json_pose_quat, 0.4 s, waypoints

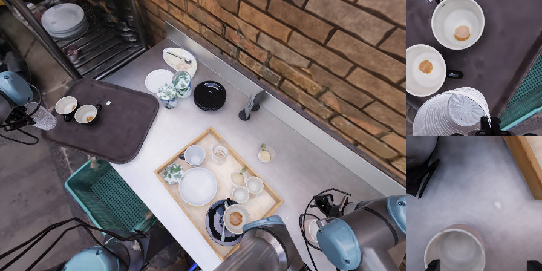R 203 -380 91, -4 -2 -100, 93 36 -4, 87. L 398 659 160, 10 3 -99, -92 -37 -10, 4. Camera 165 3 766, 39 5 -92, 13 -99 0
{"right": {"position": [0.203, -0.380, 0.091], "rotation": [0.010, -0.564, -0.826, 0.018], "gripper": 0.087}, "left": {"position": [0.398, 0.659, 0.160], "rotation": [0.041, -0.828, 0.559, -0.032], "gripper": 0.004}}

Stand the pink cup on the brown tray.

{"right": {"position": [0.204, -0.379, 0.074], "rotation": [0.010, -0.561, -0.828, 0.018], "gripper": 0.048}, "left": {"position": [0.398, 0.659, 0.144], "gripper": 0.000}}
